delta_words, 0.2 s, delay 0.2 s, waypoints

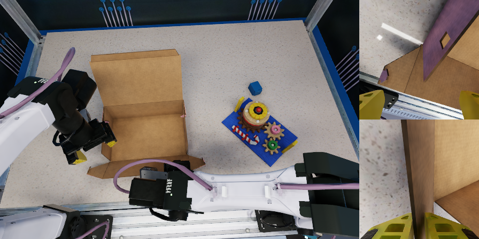R -14 642 139, -3 85 53, -3 -53 85, 9. L -233 580 179, 9 99 -14, 85 0 53, 69. Camera 696, -1 91 42, 100 1 0

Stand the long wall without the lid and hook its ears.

R left 3 up 5 tipnear 22 ccw 1 tipright 2 close 1 L right 0 tipaway 0 close 1
